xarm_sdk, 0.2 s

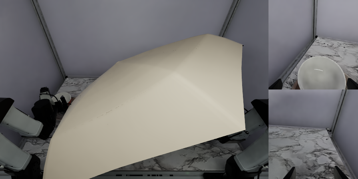R 369 -404 126, 99 -7 -11, -6 -99 10, 55. L 362 451 124, 92 35 -15, 36 -93 4, 95. Camera -173 5 657, 76 -1 -65, 0 -100 1
right.set_servo_cartesian([369.2, -404.1, 126.5, 138.1, -81.5, 38.0])
right.set_gripper_position(498)
left.set_servo_cartesian([362.4, 451.2, 124.2, 163.9, -81.3, 37.3])
left.set_gripper_position(850)

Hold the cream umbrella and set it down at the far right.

right.set_servo_cartesian([353.7, -365.8, 133.2, 149.0, -78.3, 38.8])
right.set_gripper_position(496)
